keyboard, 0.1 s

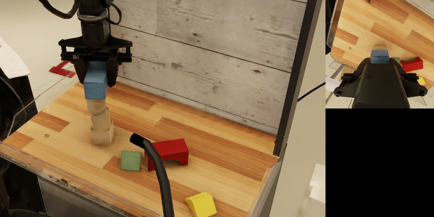R -93 341 510, 0 100 1, 100 0 -4, 29. Camera 456, 0 62 79, 100 0 0

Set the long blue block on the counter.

> d12 f5 w4 q1 x29
